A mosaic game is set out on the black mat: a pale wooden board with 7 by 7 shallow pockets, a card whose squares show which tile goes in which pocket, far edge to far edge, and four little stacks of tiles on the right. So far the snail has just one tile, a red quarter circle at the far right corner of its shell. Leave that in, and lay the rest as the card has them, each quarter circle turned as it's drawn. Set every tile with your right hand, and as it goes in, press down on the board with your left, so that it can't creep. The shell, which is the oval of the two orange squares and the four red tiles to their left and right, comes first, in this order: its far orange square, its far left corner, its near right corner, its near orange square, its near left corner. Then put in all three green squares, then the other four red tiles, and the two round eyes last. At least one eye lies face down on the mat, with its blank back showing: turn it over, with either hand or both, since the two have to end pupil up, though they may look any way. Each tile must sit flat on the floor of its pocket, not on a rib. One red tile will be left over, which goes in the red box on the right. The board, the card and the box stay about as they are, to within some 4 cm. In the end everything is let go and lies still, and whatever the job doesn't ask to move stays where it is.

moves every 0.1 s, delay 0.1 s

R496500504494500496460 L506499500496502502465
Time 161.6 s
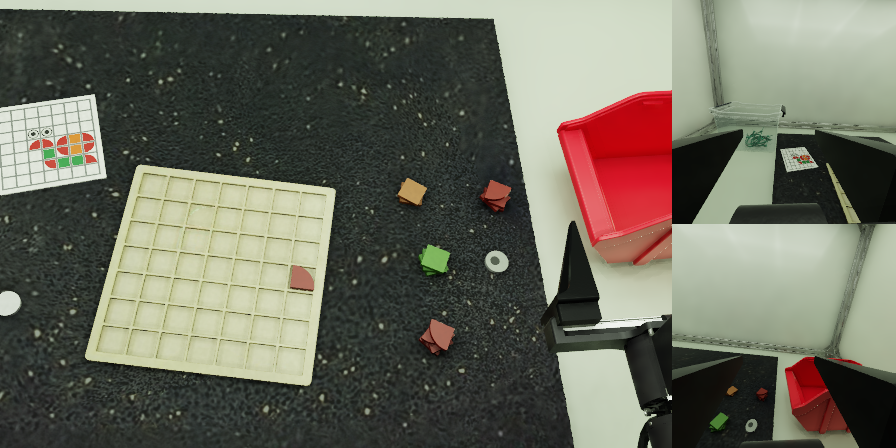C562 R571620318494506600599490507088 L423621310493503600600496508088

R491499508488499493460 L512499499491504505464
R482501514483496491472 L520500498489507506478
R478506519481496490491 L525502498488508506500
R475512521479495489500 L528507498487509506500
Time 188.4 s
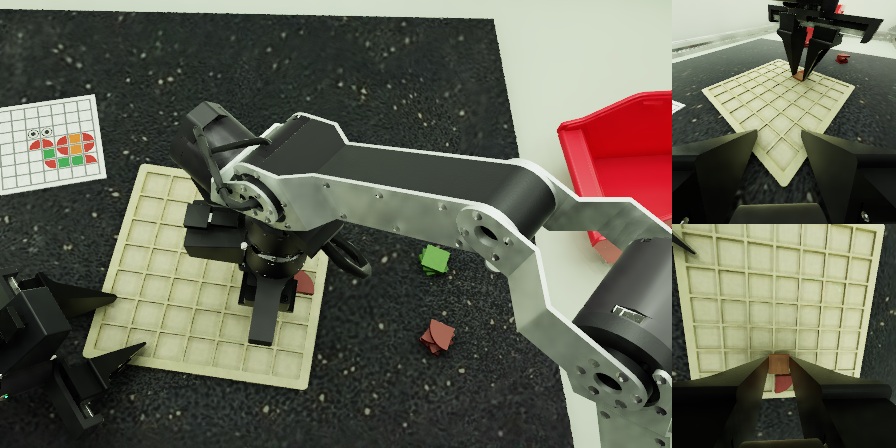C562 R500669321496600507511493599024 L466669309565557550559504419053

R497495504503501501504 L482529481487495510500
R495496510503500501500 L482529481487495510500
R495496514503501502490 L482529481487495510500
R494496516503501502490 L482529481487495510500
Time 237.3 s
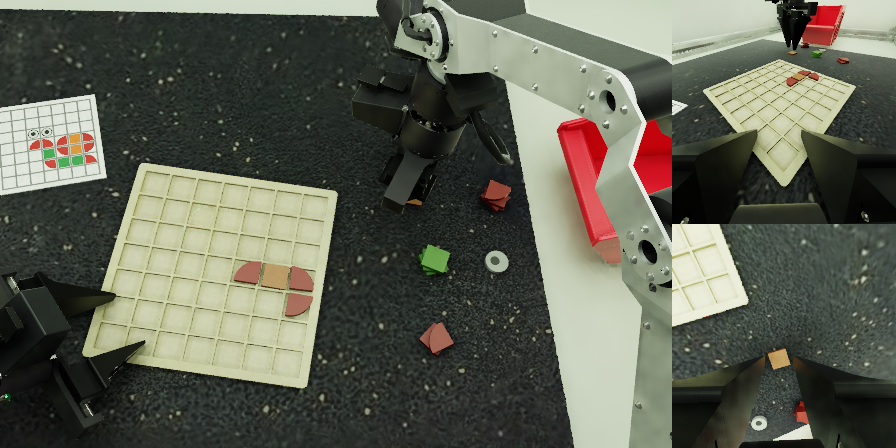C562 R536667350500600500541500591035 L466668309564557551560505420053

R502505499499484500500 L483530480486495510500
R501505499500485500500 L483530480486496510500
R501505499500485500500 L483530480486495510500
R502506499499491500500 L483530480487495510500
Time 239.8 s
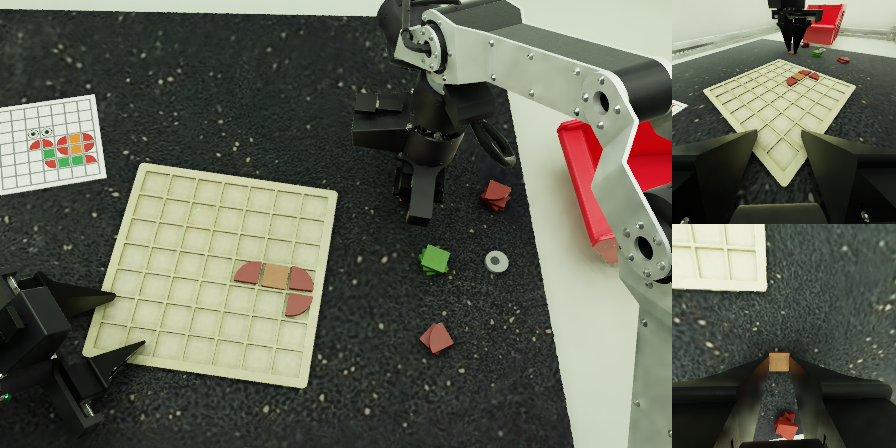C562 R537669349501600499514501599024 L466668309564557551560505420053

R484480491503500502490 L483530480487495509500
R475481484504499502504 L483529480487495510500
R469484478503498501500 L483530480486496510500
R469487477502498501490 L483530480486495510500
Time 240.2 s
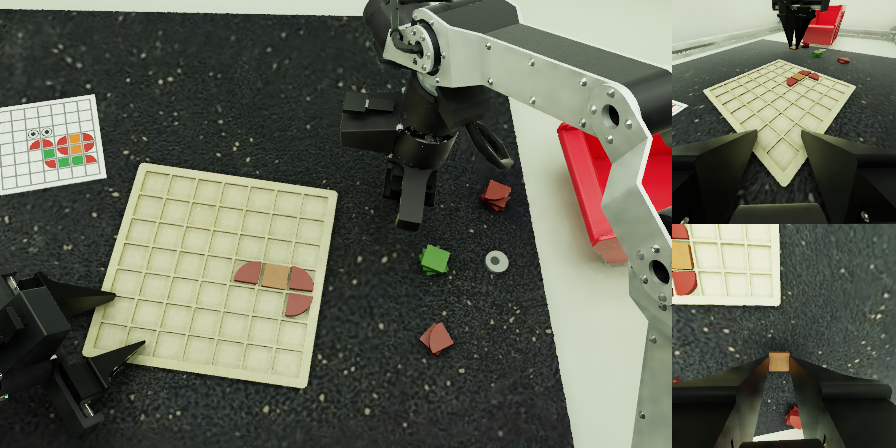C562 R532664345500600501515499599024 L466668309564557551560505420053

R468489477 L483530480487495510500
R468492476502499501504 L483529480487495510500
R468494476503499501500 L483529480487495510500
R468496476503498501490 L483530480487496510500
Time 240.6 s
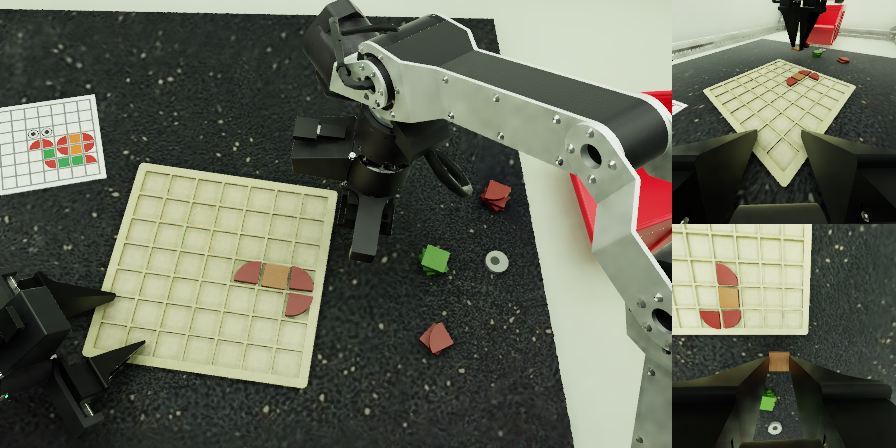C562 R521662335498600503515498599024 L466668309564557551560505420053

R468498476502498501490 L483530480487496510500
R470499477502498501504 L483530479487495510500
R470502477 L483529480487495510500
R472504478502499501490 L483530480487496510500
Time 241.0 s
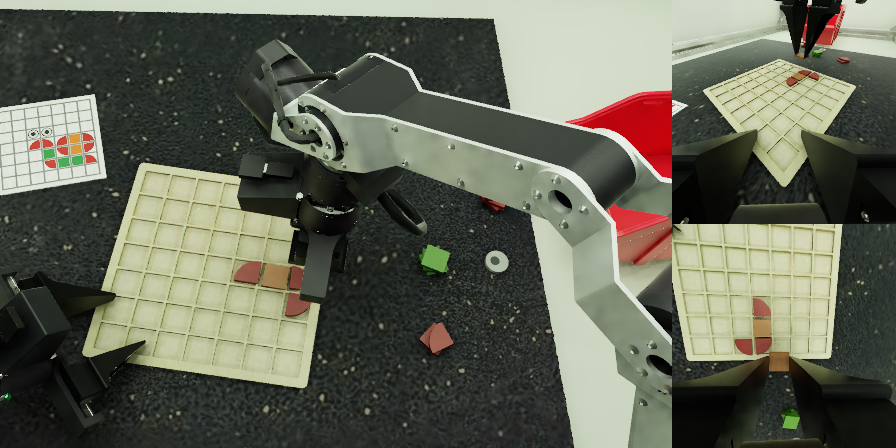C562 R510662326497600505514496599024 L466668309564557551560505420053

R475505481 L483530480486496510500
R483505485501499500504 L483530480486496509500
R487506489 L483529480487496510500
R489507491502499500490 L483529480487495510500
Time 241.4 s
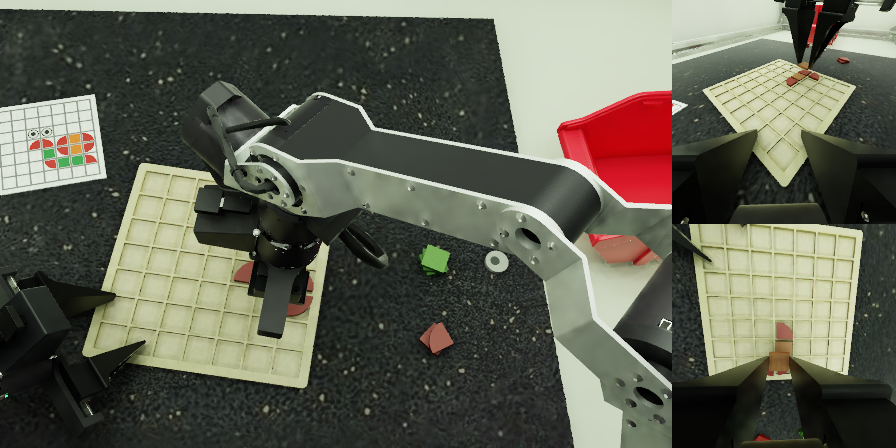C562 R502663320495600507514494599024 L466668309564557551560505420053

R490508491 L483529480487495510500
R492507492501499500504 L483530479487495510500
R495505494 L483529480487495510500
R497505497501500500490 L483529480487496510500
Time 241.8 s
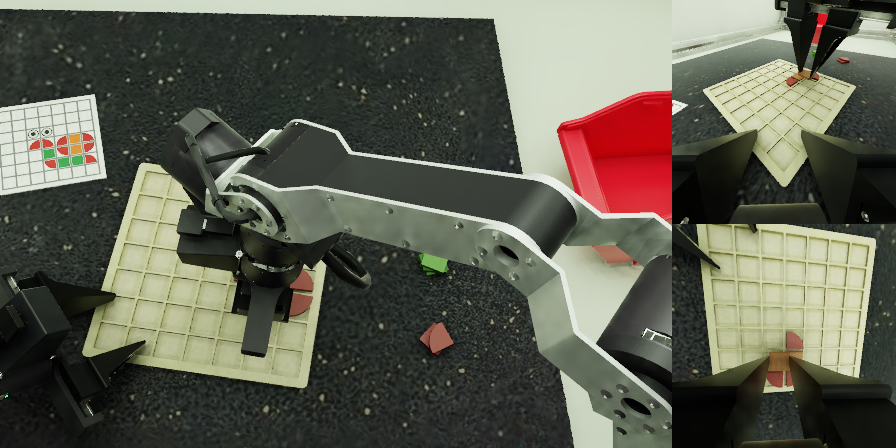C562 R498666317495600508513492599024 L466668309564557551560505420053

R499506498 L483530480487496510500
R499507499501500500504 L483530480487496510500
R501506498 L483529480487496510500
R501505496500500500490 L483530479487495510500
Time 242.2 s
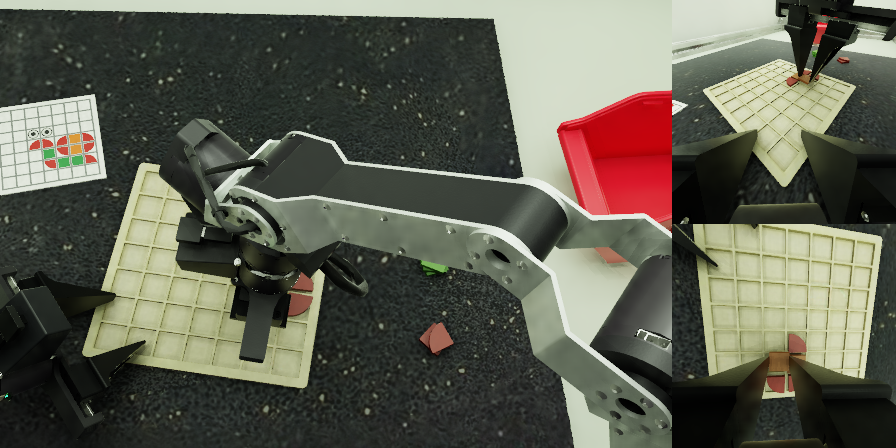C562 R498668317494599509513491599024 L466668309564557551560505420053

R501503496 L483530479487495510500
R501503496499500499504 L483530480487496510500
R501503496 L483530480487496509500
R501503497499500499490 L483530480487496509500
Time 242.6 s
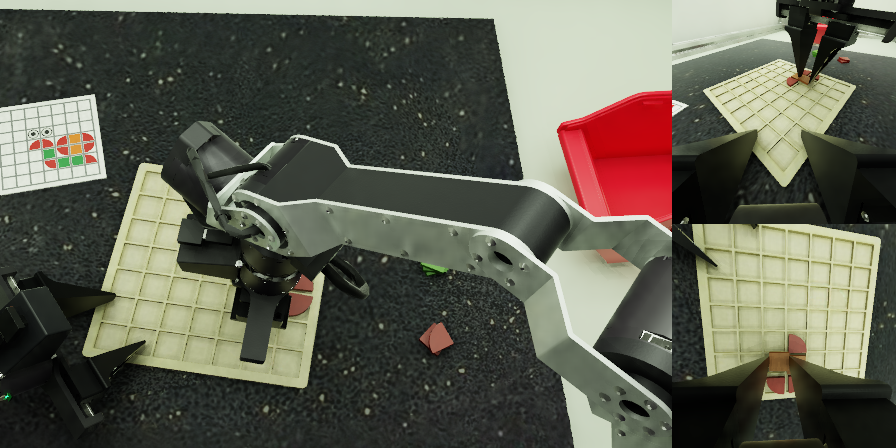C562 R498668317493599510513491599024 L466668309564557551560505420053

R501503497 L483529480487495510500
R501503497500500499504 L483529480487495510500
R501503497 L483529480487496510500
R501503497499500499490 L483530480486496510500
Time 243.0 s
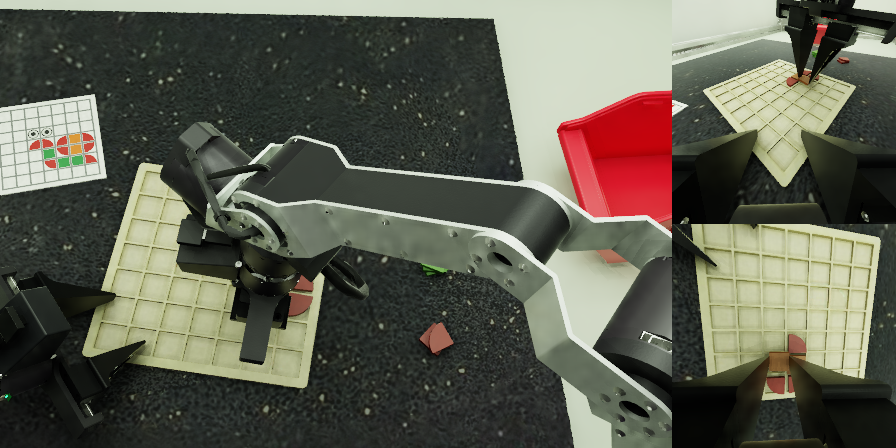C562 R498668317493599511513490599024 L466668309564557551560505420053

R501503497 L483530479486496510500
R501503498499500499504 L483529479487495510500
R501503498 L483530480487495510500
R503502496499500499490 L483530480487496510500
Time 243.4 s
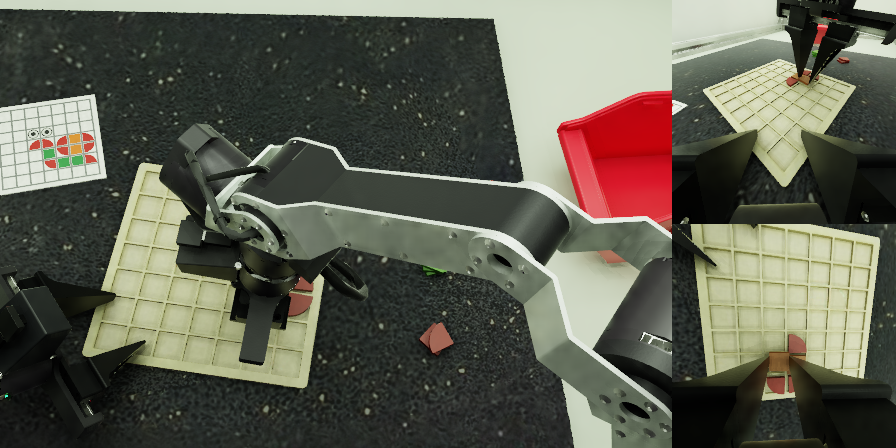C562 R498668317494599511513490599024 L466668309564557551560505420053

R504501494 L483529479487496510500
R504501494499500499504 L483529480487496510500
R503501495 L483530480487496510500
R502500496500500500490 L483530479487495510500
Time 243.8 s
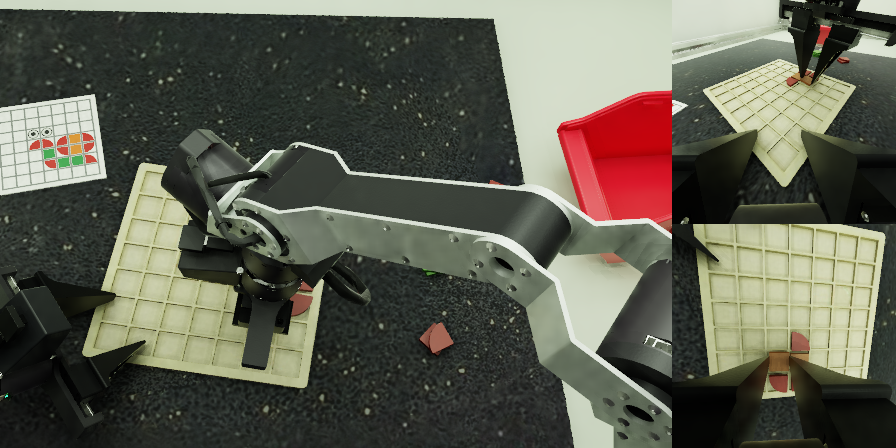C562 R499668316494599511513490599024 L466668309564557551560505420053

R504501495 L483529479487495510500
R503501496499500500504 L483529480487496510500
R502501497 L483530480487496509500
R501500498499500500490 L483530479487496509500
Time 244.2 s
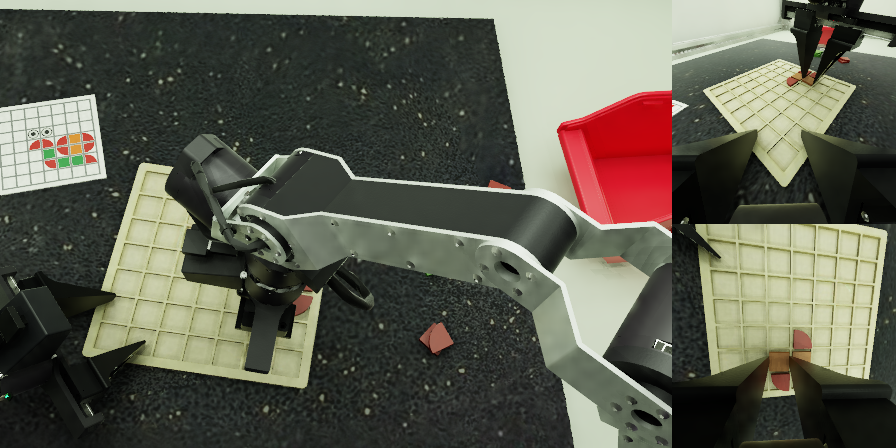C562 R499668316494599511513490599024 L466668309564557551560505420053

R501500498 L483529479487496510500
R502500498499500500504 L483529480487495510500
R501500498 L483530480487495510500
R501500498499500500490 L483530480487496510500
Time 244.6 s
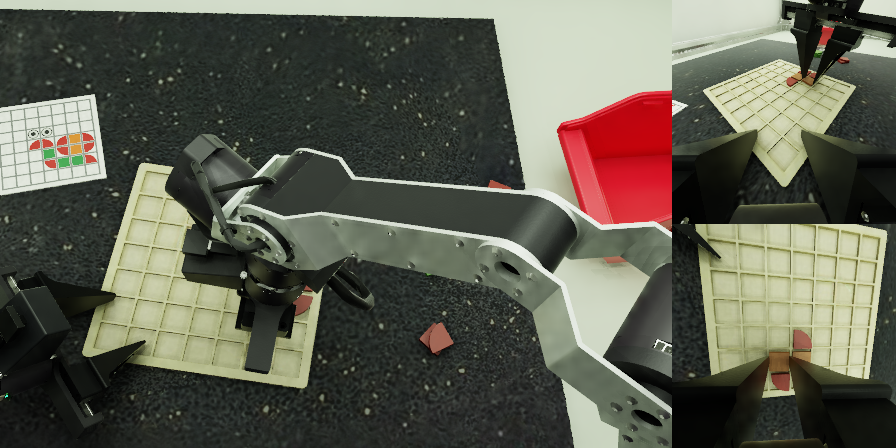C562 R499668316494599511514490599024 L466668309564557551560505420053

R501500498 L483529480487496510500
R501500498500500499504 L483530479487495510500
L483530479487495510500
R500500499500500499508 L483530480487495510500
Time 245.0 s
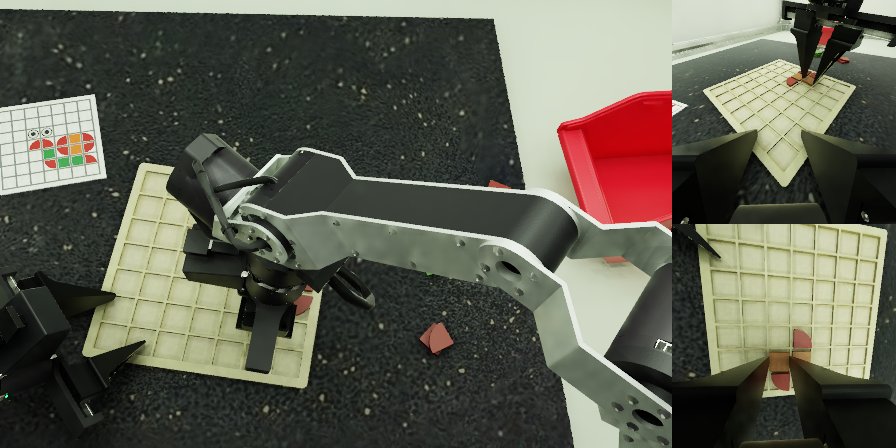C562 R499668316494599511514490599024 L466668309564557551560505420053

R500500500 L483530480486496510500
R500500500500499499514 L483530480486496510500
R500500500500499500507 L483530479486496510500
R498500502 L483529479487495510500
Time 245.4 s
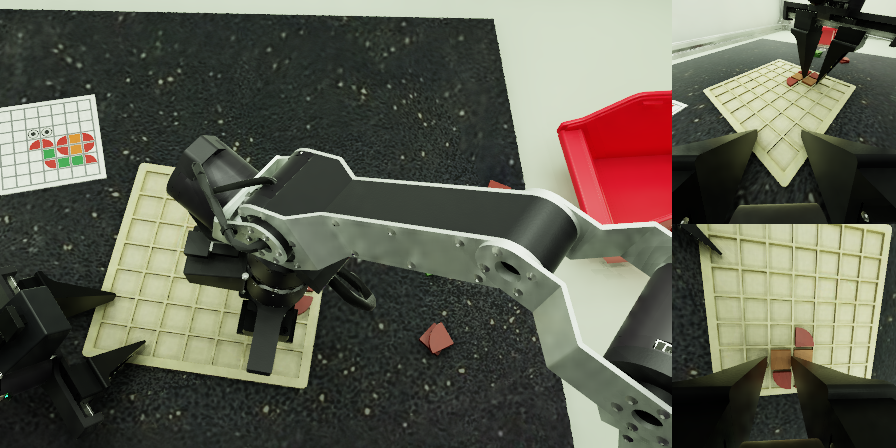C562 R500669315495599509513491599031 L466668309564557551560505420053

R496498505 L483529479487495510500
R496498505 L483530480487496510500
R497498504 L483530480487496509500
R497498504 L483529480487496509500
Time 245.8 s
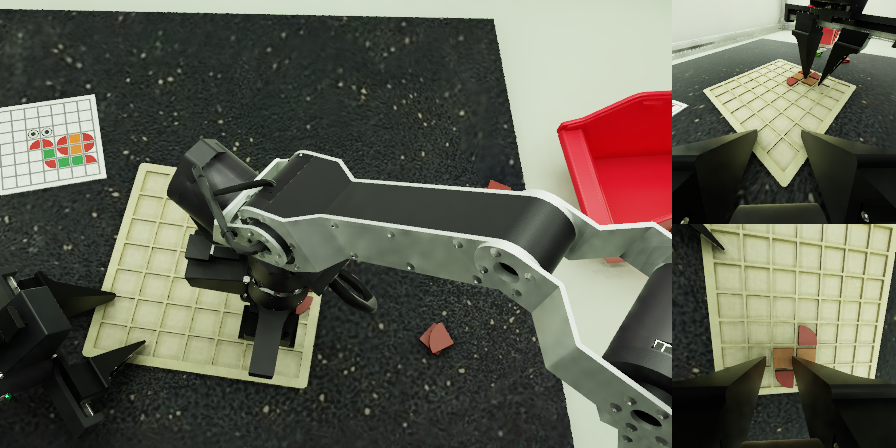C562 R500669314495599509513492599032 L466668309564557551560505420053

R498492503 L483529480487495510500
R499487503 L483529479487495510500
R510484500500495499500 L483530479487496510500
R519482499500490499500 L483530480487496510500
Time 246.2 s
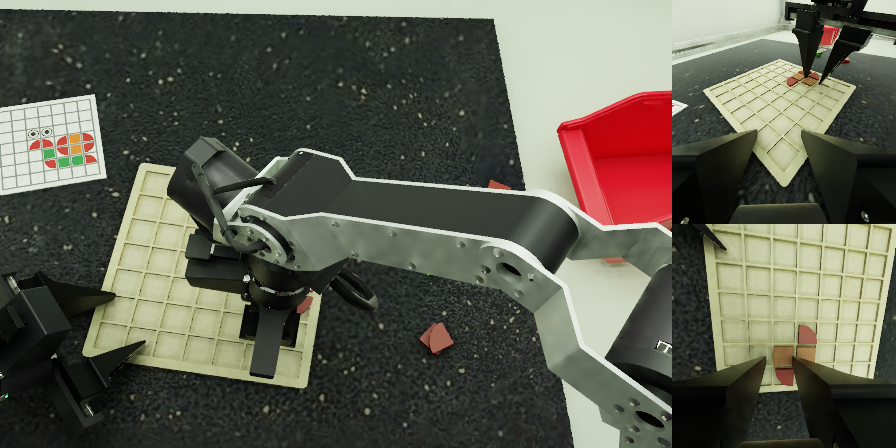C562 R501668314496600509511492599031 L466668309564557551560505420053

R530484497500490499505 L483530479487496510500
R537487495499491499505 L483530479487496510500
R539488494499491499500 L483529480487495510500
R539490495500492499500 L483529480487496509500
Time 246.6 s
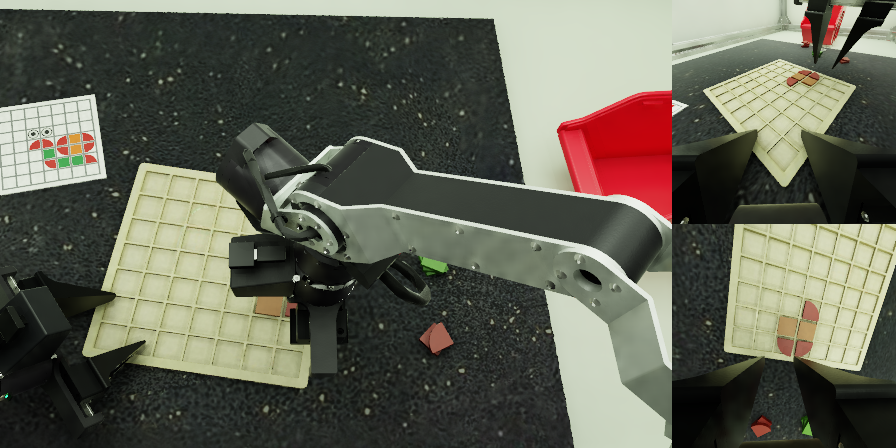C562 R512663313497600507494493600036 L466668309564557551560505420053

R539492494500492500500 L483530480487496510500
R539493494499492500500 L483530480487496510500
R525494497500496500500 L483530479487495510500
R524497497500496500500 L483530479487495510500
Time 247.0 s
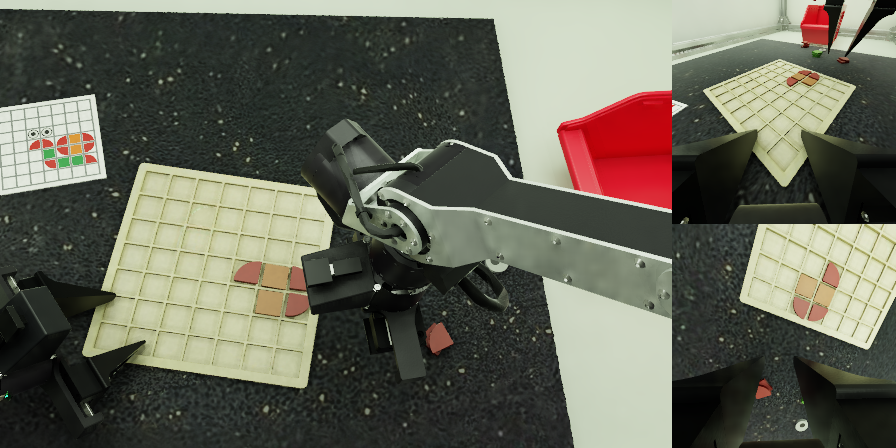C562 R526662311498600504481495598036 L466668309564557551560505420053

R527499496500493499500 L483529480487495510500
R530500496500494499500 L483529480486496509500
R525499497500496500500 L483530480486496509500
R520500498500495500500 L483530479487496510500
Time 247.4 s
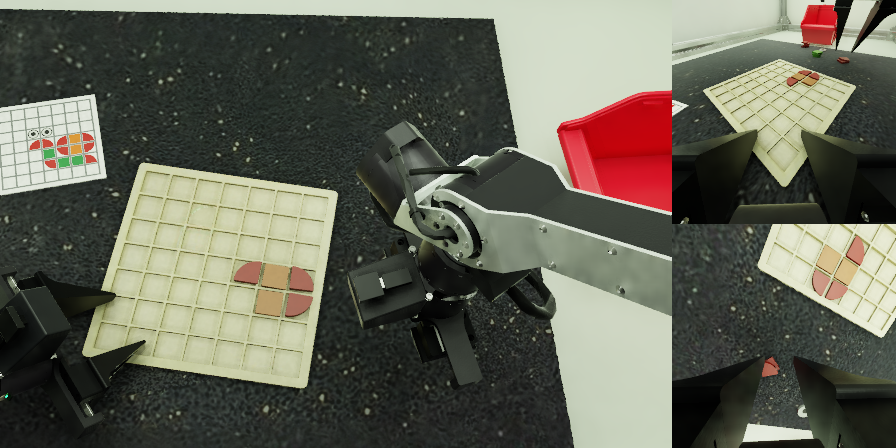C562 R535662309499600503471497596036 L466668309564557551560505420053

R515501499500494500500 L483529479487495510500
R512502499500495499500 L483529480487495510500
R510501499500496500500 L483529480487495510500
R509501500500497500500 L483530479487496510500
